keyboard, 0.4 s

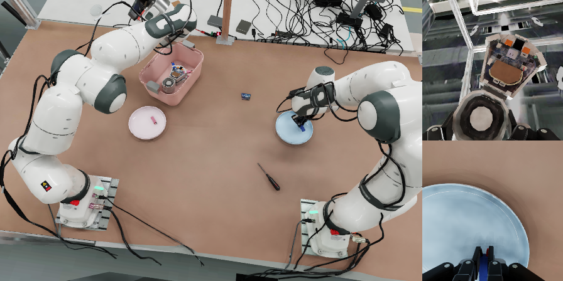R 467 1094 582, 6 99 -14, 95 -2 32, 14. L -333 530 916, -68 -70 21, -13 -16 -98, 66. Camera 1122, 1 91 41, 100 -2 0

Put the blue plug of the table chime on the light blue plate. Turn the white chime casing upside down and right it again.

R> x13 L> a8 r14 w9 i4 e1 j2 x40
